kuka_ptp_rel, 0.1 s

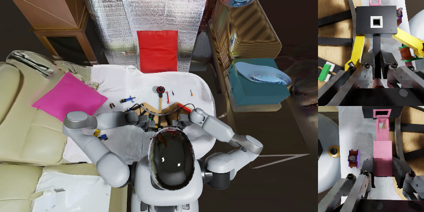R joints -26 40 -30 102 7 -32 -56, 374 -79 144, 0 49 -87, 100 0 0, 28. L joints -26 -44 98 -104 -50 16 22, 374 70 145, 0 -50 -87, -100 1 0, 12. Camera -80 34 1396, 47 -1 -88, -2 -100 -1

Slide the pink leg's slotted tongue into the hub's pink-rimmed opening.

R: GRIP(0.0)
L: GRIP(0.0)
